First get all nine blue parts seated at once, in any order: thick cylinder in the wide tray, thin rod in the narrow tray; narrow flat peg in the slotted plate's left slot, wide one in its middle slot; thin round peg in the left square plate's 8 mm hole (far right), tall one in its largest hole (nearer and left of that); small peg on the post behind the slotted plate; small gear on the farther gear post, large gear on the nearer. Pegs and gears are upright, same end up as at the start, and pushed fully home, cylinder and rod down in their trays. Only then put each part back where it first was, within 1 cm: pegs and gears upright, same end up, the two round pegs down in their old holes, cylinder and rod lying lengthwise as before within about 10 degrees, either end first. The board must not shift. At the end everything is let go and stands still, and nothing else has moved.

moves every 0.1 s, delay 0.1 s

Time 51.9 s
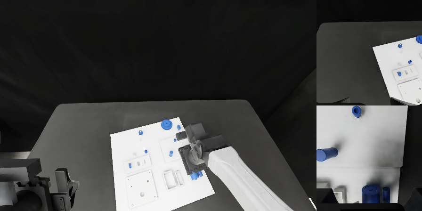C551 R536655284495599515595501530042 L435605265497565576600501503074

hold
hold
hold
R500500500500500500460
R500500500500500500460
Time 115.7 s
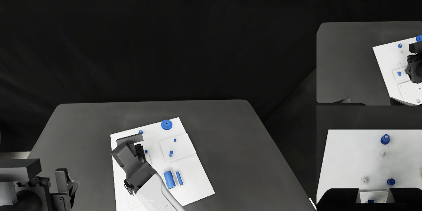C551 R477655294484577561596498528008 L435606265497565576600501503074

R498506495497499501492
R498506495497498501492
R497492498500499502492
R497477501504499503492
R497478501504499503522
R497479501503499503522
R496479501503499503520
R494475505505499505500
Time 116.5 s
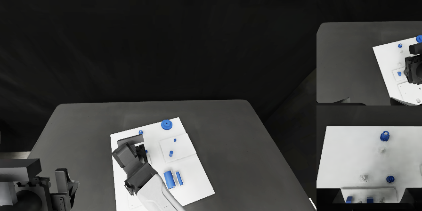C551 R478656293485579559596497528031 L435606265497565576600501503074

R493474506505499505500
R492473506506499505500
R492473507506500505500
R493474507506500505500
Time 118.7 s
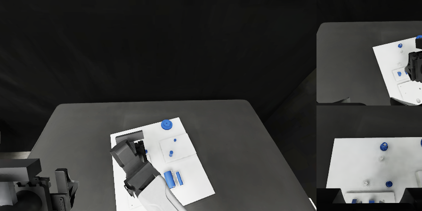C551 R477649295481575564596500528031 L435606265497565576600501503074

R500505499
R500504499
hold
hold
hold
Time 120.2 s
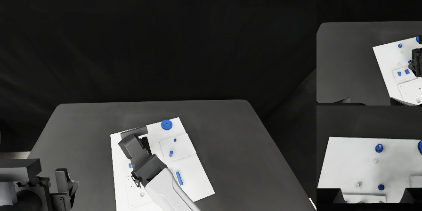C551 R484648300479577560594498535031 L435606265497565576600501503074

R504494508498481501500
R499497504498485501500
R498503503499488502500
R499508502498491501500
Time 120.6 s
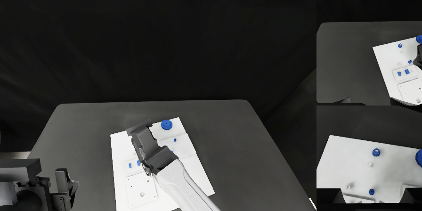C551 R486647302471578556588498547031 L435606265497565576600501503074

R501511502498493501500
R501512502498494501500
R501510503499495501500
R501509503499496502500
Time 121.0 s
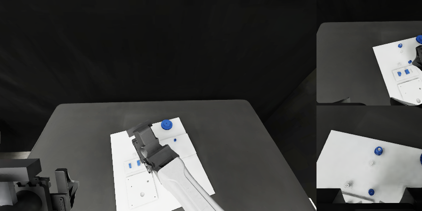C551 R487650303470579553586498552031 L435606265497565576600501503074

R502509502499496502500
R502508501499497501500
R502508499498497501500
R501509498498498501500
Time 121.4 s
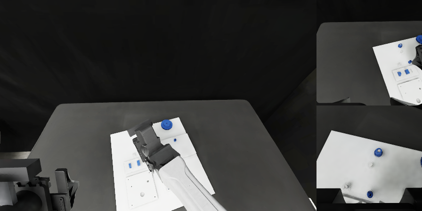C551 R487650304468579553585498553031 L435606265497565576600501503074

R501508498
R501507498
R501507498
R502508498
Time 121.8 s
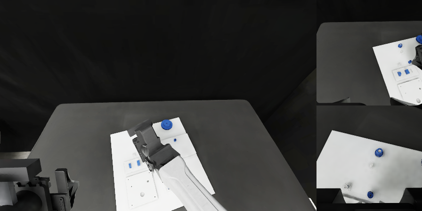C551 R487650304467578553584499554031 L435606265497565576600501503074

R502508497
R502506497
R500503498
hold
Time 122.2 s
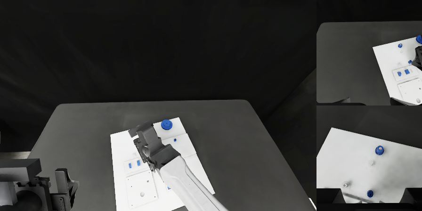C551 R487652303467579551584500554031 L435606265497565576600501503074

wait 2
R493497509502500501500
R487494516504499502500
R484492520505499503500
R486492517505499503500
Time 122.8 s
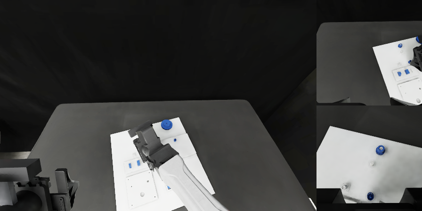C551 R486656305467580551584500554031 L435606265497565576600501503074

R488493514505500503500
R490492510505500503500
R492494506503500501500
R495496503
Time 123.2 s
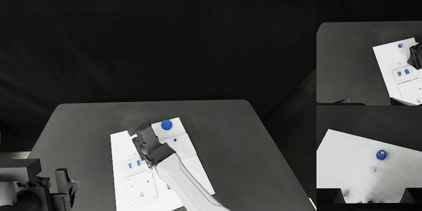C551 R484657308466578552584500555031 L435606265497565576600501503074

R497498501501500500500
R498500500
R498503498499500499500
R499506496
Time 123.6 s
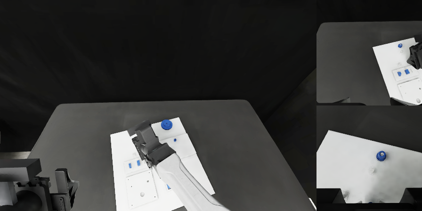C551 R484657308465578553584500555031 L435606265497565576600501503074

R500507495
R500505496
R499502497
R497499499
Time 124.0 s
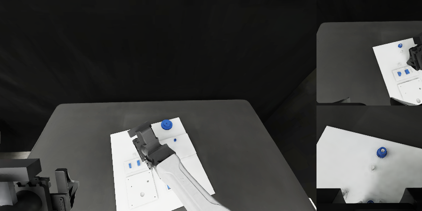C551 R485659307466579552584500555031 L435606265497565576600501503074

R497499499
R497498499
R497498499
R499498500
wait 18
R499498500
R499497501
R499497501
R499497501
R499498502
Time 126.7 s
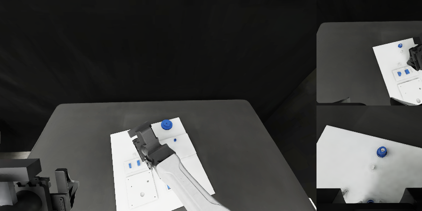C551 R485659307466579551584500555031 L435606265497565576600501503074

R499498501
R499498501
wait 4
R500499501500500500469
R500499501500500500469
R500499500500500500484
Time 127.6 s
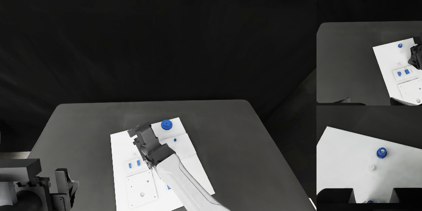C551 R485658307466578552584500555011 L435606265497565576600501503074

R501502499499500499490
R501502499499500499490
R501502499499500500490
R500496500501500500490
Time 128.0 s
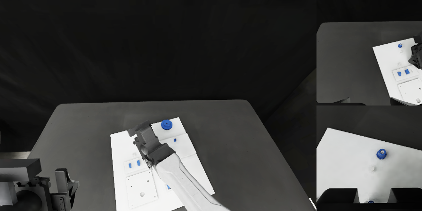C551 R485657307466578552584500555011 L435606265497565576600501503074

R499489501502500501490
R499480502503500502490
R498470503505500503490
R494459501506499504490
R489448499507498505490
R482443497509497506490
R475443495510495507490
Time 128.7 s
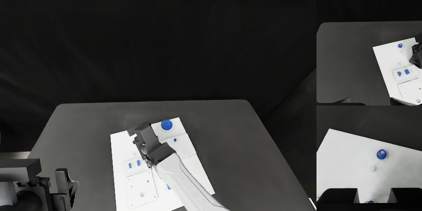C551 R483653307465577553583500555011 L435606265497565576600501503074

R473456492510495507490
R475469491509495506490
R481487491507495505490
R489501489504496503490
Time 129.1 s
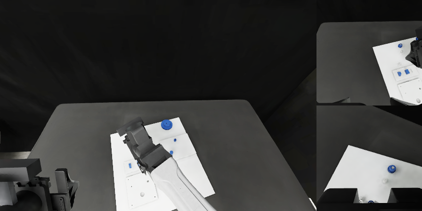C551 R474645306457569558580500560011 L435606265497565576600501503074

R494510489502497502490
R498506490
R498504491
R499504492
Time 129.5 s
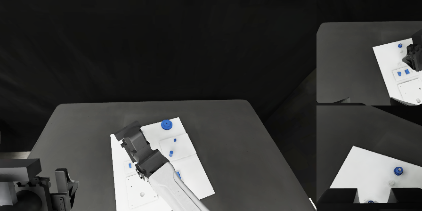C551 R473649305455568558579500561011 L435606265497565576600501503074

R499506491
R500508491499499499490
R499508491
R499509492
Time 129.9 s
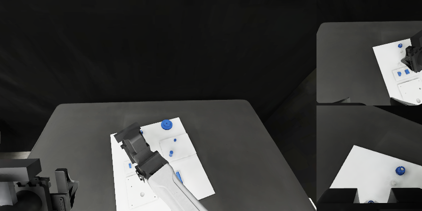C551 R472650305455568558579500561010 L435606265497565576600501503074

R499512492
R501513492
R502513492497499498490
R502511492498499498490
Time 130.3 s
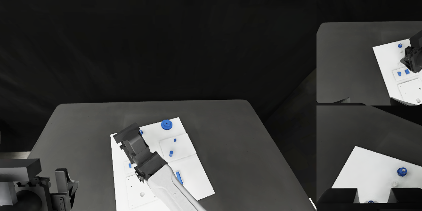C551 R471650305454567559579500562010 L435606265497565576600501503074

R502511492
R502511492498499498490
R502511492498499498490
R501509494
R501505496
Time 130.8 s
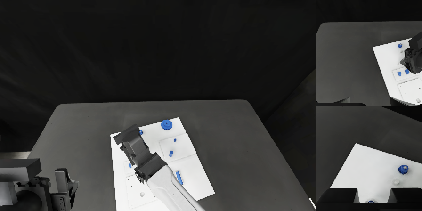C551 R471652303455568557579500562010 L435606265497565576600501503074

R500502498
hold
hold
hold
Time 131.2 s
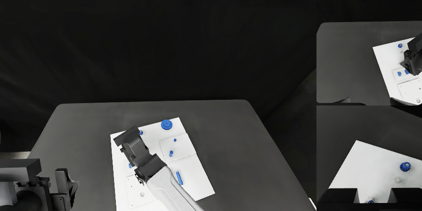C551 R472653302455569557578500562010 L435606265497565576600501503074

R500501500
R501503500499500500490
R501505499
R501506499
R501506500
R501505500
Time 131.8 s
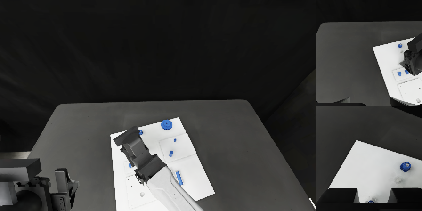C551 R472654302455569557578500562010 L435606265497565576600501503074

R501504500
R501504500
R501504500
R501504500
R501504500
R501504500
R501504500
R501504500
R501504500
R501503500
hold
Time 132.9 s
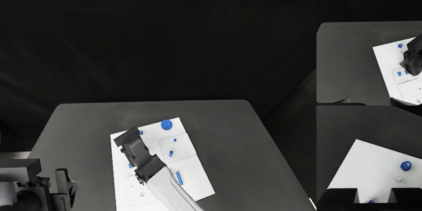C551 R472654302455569557578500562010 L435606265497565576600501503074

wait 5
R500502501
R499504502501500500490
R498504504
R498504504
R498501504
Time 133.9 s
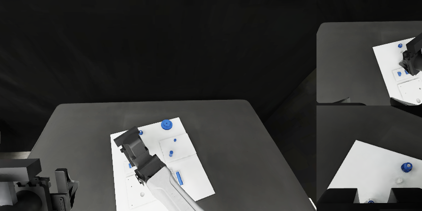C551 R471655303454568557578500562010 L435606265497565576600501503074

R496499505
R497499504499500498490
R499499503497501498490
R500500502496501497490
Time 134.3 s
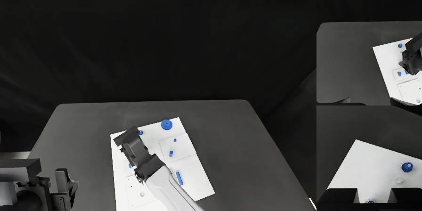C551 R471655303455569556578500562010 L435606265497565576600501503074

R500500502495501496490
R500500501495500496490
R500501501495500496490
R500501501495500496490
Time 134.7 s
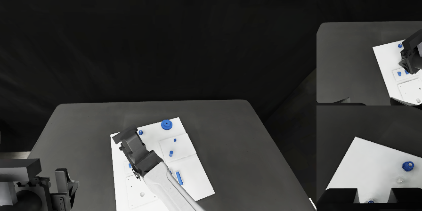C551 R471655303458574553578500562010 L435606265497565576600501503074

R500501501495500496490
R500501501497500497490
hold
hold
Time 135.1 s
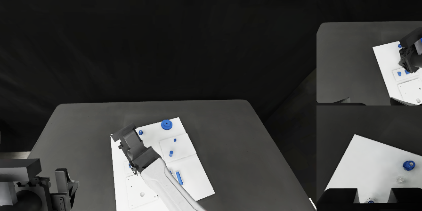C551 R471655303460577550578500562010 L435606265497565576600501503074

hold
R500493501501500500490
R499484502503500502490
R499485502503500502518
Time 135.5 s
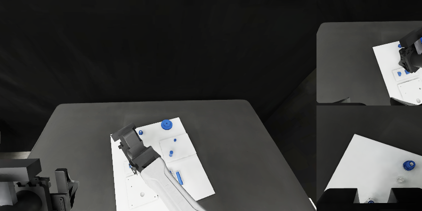C551 R471655303460577550578500562010 L435606265497565576600501503074

R499486502503500502518
R499485502503500502517
R499485501503500502500
R499485502503500502500
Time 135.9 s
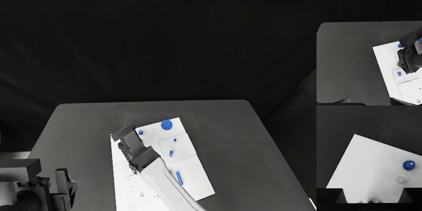C551 R471655303461577550578500562029 L435606265497565576600501503074

R499486502503500502500
R499485502503500502500
R499486501
R499485501
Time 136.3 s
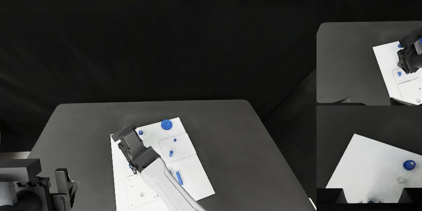C551 R471656303461577550578500562029 L435606265497565576600501503074

R499484502
R498483502502500502500
R498487502
R499493502
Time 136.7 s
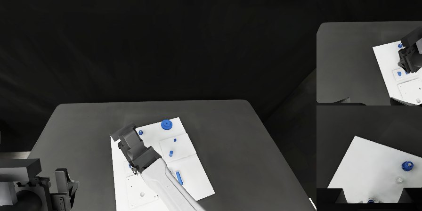C551 R471653303460576551578500562029 L435606265497565576600501503074

R499497501
R499498501
R499498501
R499498501
R498498502
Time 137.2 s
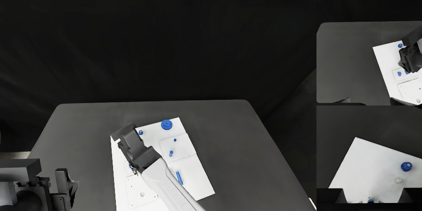C551 R471653303460576551578500562029 L435606265497565576600501503074

R499498502
R499500501
R500503499
R500503499
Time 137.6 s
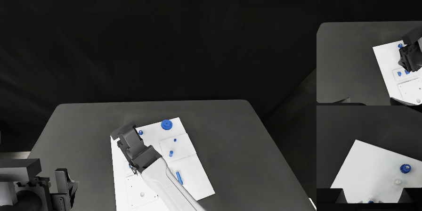C551 R471651304459575552578500562029 L435606265497565576600501503074

R500503500
R500503500
R500503500
R500503500
R500504500
R500504499
R500503499
R500503500
R500503500
R500503500
R500495500501500501500
R499486501503500502500
R499474501504500503500
R498462502506500505500
R505458508506500505500
R512455514506501504500
R522462522506503504500
R531470530506505503500
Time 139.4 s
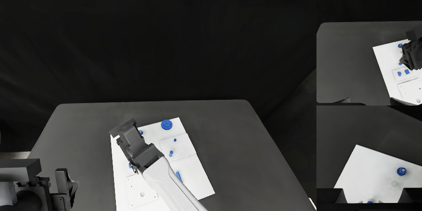C551 R472645306458573554579500561029 L435606265497565576600501503074

R530477527505505503500
R529480528505506503508
R528483528505506503508
R529484531506507503500
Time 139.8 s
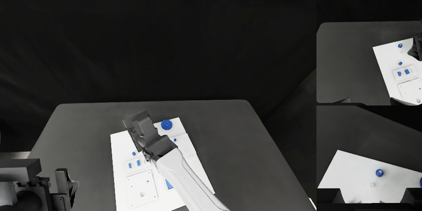C551 R483643315462572559584500554038 L435606265497565576600501503074

R532488534506509503500
R534494534505510502500
R535499534505511502505
R535507533504511501509
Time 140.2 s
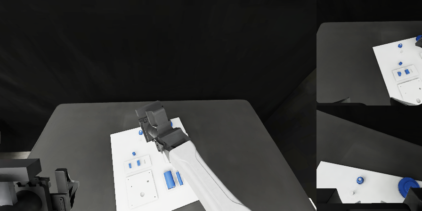C551 R493637325465566567588500547038 L435606265497565576600501503074

R536516532501511501507
R533521529500510500500
R530525526500509500500
R525525522500508499500
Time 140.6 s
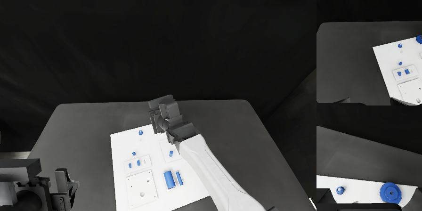C551 R502639334470563571592501538044 L435606265497565576600501503074

R521524519500507499500
R518522517501506500500
R514517512500505500500
R513518509499504499500
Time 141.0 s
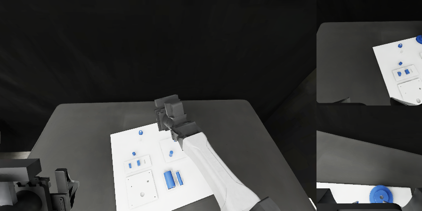C551 R507643339473562573594501534044 L435606265497565576600501503074

R511520508499503499500
R511522507
R512522507
R512522506498502499500
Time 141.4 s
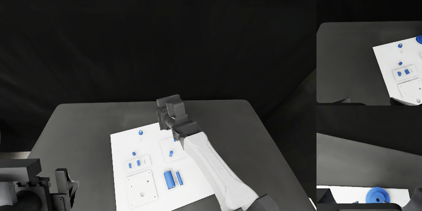C551 R508644341473561574594501533044 L435606265497565576600501503074

R511525505498502498500
R511526505498502498500
R509522504
R508519502
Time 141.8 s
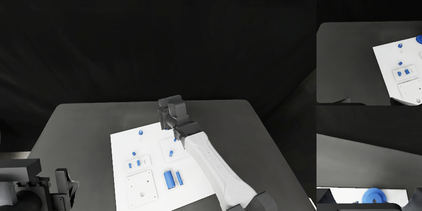C551 R510646342474561575595501532044 L435606265497565576600501503074

R507518502
R507517502
R507517502
R507517502
R507516501
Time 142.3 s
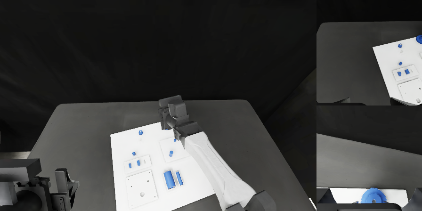C551 R510648342474562574595501532044 L435606265497565576600501503074

R505511500
R503505500
R501502499
R500502499
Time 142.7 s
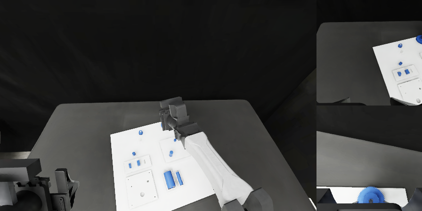C551 R511650343475562574595500531044 L435606265497565576600501503074

R500502499
R500502499
R500502498
R500502498
R499502498
R499501498
R499500499
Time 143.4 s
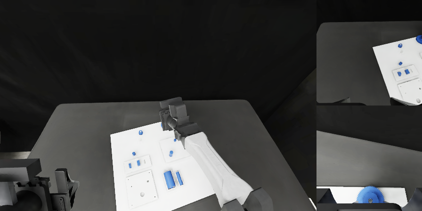C551 R512651343476563574595500531044 L435606265497565576600501503074

hold
R497496507502499501500
R494492514504499502500
R494491515504499502500
R495493512504500502500
R496496508503500502500
R497498506502499501500
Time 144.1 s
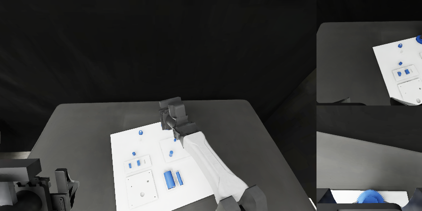C551 R511652345476561575595500531044 L435606265497565576600501503074

R498502503
R498504502500500501500
R499504500499500501500
R500508498
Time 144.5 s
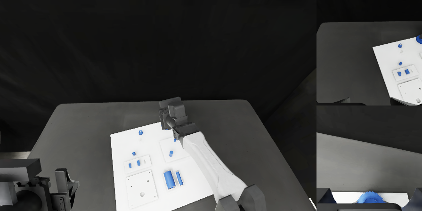C551 R511653346475561575595500531044 L435606265497565576600501503074

R500510497497500500500
R500511496497500500500
R500508497
R500506497
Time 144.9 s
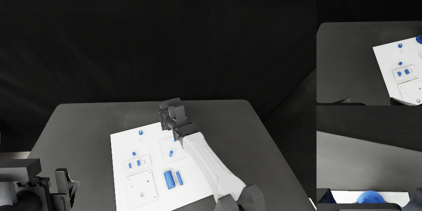C551 R511654345476562575595500531044 L435606265497565576600501503074

R499505498
R499504498
R499504499
R499504499
R499504499
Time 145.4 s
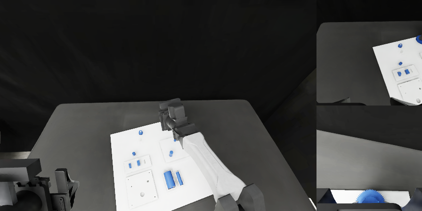C551 R511655345476562574595500531044 L435606265497565576600501503074

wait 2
R499498500
R499498500
R500498500
R500498500
R500498501
R500498501
R500498501
R500498501
R500497501
R500498501
R500498501
R500498501
R500498501
R500498501
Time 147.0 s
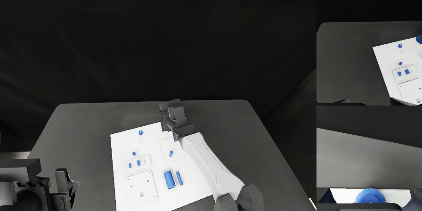C551 R511656344476563574595500531044 L435606265497565576600501503074

R500498501
R500498501
R500497501
R500497501
R500497501
R500497501
R500497501
R500497501
R500497501
R500498501
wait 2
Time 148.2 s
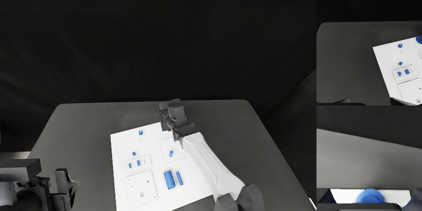C551 R511656345476563574595500531044 L435606265497565576600501503074

hold
hold
R500499500500500500460
R500500500500500500460
R500500500500500500469
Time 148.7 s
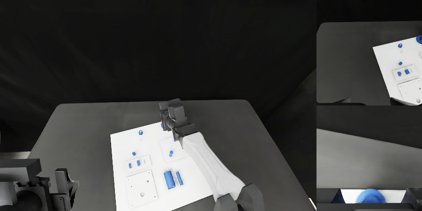C551 R511656345476563574595500531030 L435606265497565576600501503074

R500500500500500500471
R500500500500500500471
R500500500500500500471
R500491501502500500490
R499482502503500501490
R499470503505500502490
R499457504507500502490
R493449499508499502490
R486441495508499503490
R475441486509496503490
